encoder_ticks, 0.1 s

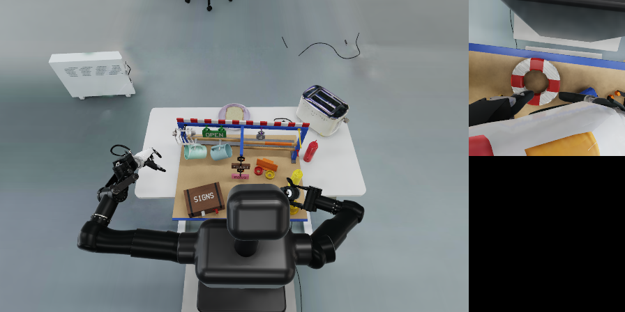R joints 51 -36 19 109 -148 19 28, 257 -67 64, -13 -8 -99, -14 99 -6, 29, tips -44 118 188, -51 175 199, -51 123 149, -71 125 142, -93 128 136. L joints -56 87 -35 -99 43 -29 28, 381 373 270, 3 -73 -68, 85 38 -37, 89, tips -1 111 174, -4 221 178, 17 140 131, 32 150 122, 53 158 115. Camera -172 33 1299, 51 1 -86, 3 -100 0
2631,1638,2265,3287,361,2260,2368,29,-44,118,188,-51,175,199,-51,123,149,-71,125,142,-93,128,136,1405,3041,1652,924,2533,1713,2365,89,-1,111,174,-4,221,178,17,140,131,32,150,122,53,158,115

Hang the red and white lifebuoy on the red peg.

2663,1659,2238,3273,359,2266,2369,27,-44,117,188,-51,175,199,-51,123,149,-71,125,142,-93,128,136,1405,3041,1652,924,2533,1713,2365,93,-1,111,174,-4,221,178,17,140,131,32,150,122,53,158,115
